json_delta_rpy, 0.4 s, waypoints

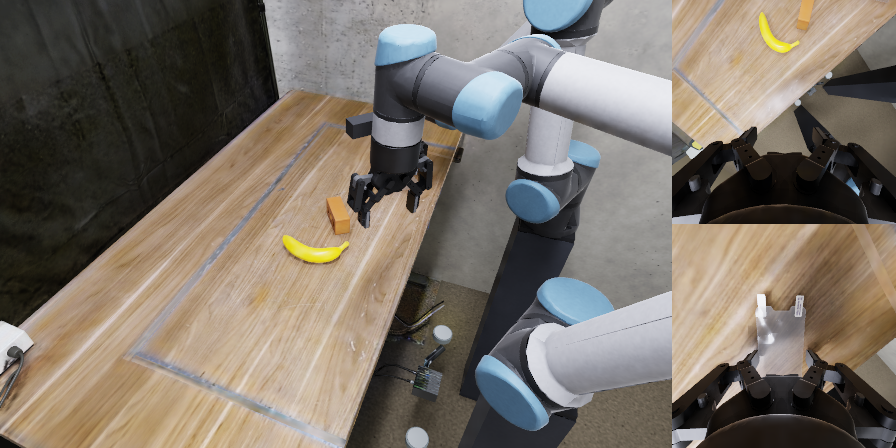R 422 -297 18, 0 0 -100, -73 -68 0, 74. L 326 248 304, 0 0 -100, -67 -74 0, 85. Camera 191 826 790, 28 -70 -65, -93 -37 0

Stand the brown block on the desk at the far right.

{"right": {"position": {"x": 0.0, "y": 0.0, "z": 10.0}, "rotation": {"roll": -0.2, "pitch": 0.3, "yaw": 0.5}, "grip": 1.00}}
